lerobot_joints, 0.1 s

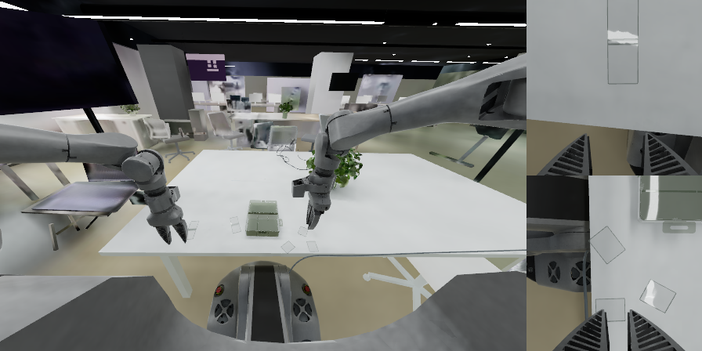R joints 34 -46 -127 -121 54 -59 41, 177 -182 132, 0 0 -100, 100 -4 0, 20. L joints -36 74 141 -106 -152 49 53, 147 352 78, 0 1 -100, 10 -99 -1, 50. Base. Camera -240 24 601, 87 -2 -50, -2 -100 2
{"right_j1.pos": 33.6, "right_j2.pos": -46.5, "right_j3.pos": -126.6, "right_j4.pos": -120.8, "right_j5.pos": 53.8, "right_j6.pos": -59.1, "right_j7.pos": 41.2, "right_grip.pos": 17, "left_j1.pos": -36.0, "left_j2.pos": 73.7, "left_j3.pos": 141.3, "left_j4.pos": -106.4, "left_j5.pos": -151.7, "left_j6.pos": 49.0, "left_j7.pos": 52.8, "left_grip.pos": 42, "forward.pos": 0.0, "left.pos": 0.0, "turn_left.pos": 0.0}

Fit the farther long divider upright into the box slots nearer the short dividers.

{"right_j1.pos": 33.6, "right_j2.pos": -46.5, "right_j3.pos": -126.6, "right_j4.pos": -120.8, "right_j5.pos": 53.8, "right_j6.pos": -59.1, "right_j7.pos": 41.2, "right_grip.pos": 17, "left_j1.pos": -36.0, "left_j2.pos": 73.7, "left_j3.pos": 141.3, "left_j4.pos": -106.4, "left_j5.pos": -151.7, "left_j6.pos": 49.1, "left_j7.pos": 52.8, "left_grip.pos": 42, "forward.pos": 10.1, "left.pos": 0.0, "turn_left.pos": 0.0}
